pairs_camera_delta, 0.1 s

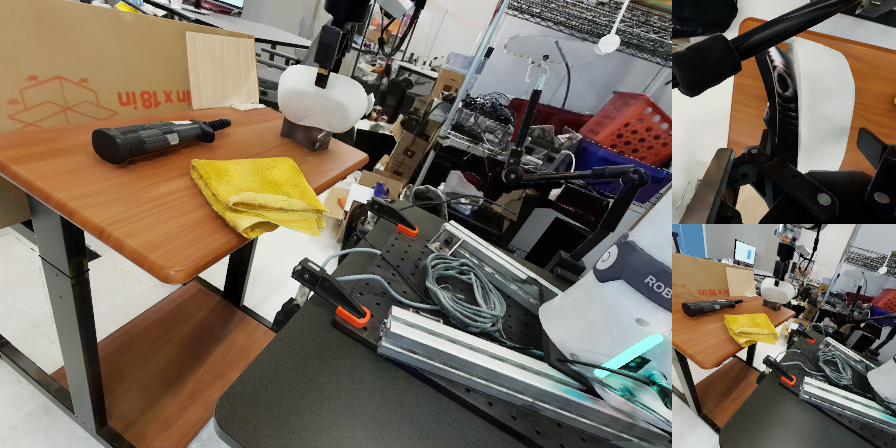R -19 -279 645, -28 72 64, -25 59 -77, 88. Camera 253, 30 -81 -51

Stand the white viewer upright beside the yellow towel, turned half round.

position x=+21 y=-29 z=-35 rotation rx=-0.1 ry=+0.6 rz=-0.6 grip=+1
